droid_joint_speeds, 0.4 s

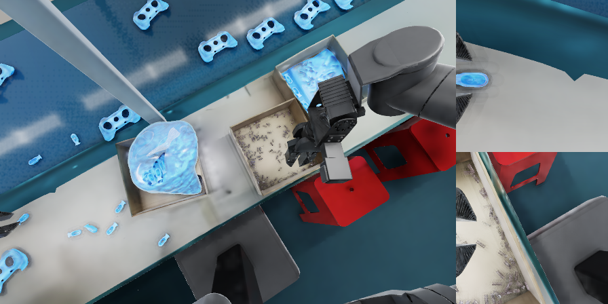R joints 113 -78 -85 -114 17 -50 62, 154 -391 125, -27 15 -95, 47 88 0, 23. L joints -28 61 -34 -74 -9 11 -72, 431 479 39, 6 -21 -98, -97 -26 0, 34. Camera 188 -196 701, 15 -7 -99, -49 -87 -1

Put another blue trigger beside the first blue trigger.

[-0.28, -0.09, 0.21, -0.19, 1.86, -0.55, -1.18, 0.78, -0.01, -0.01, -0.01, 0.00, 0.00, 0.00, 0.00, 0.68]
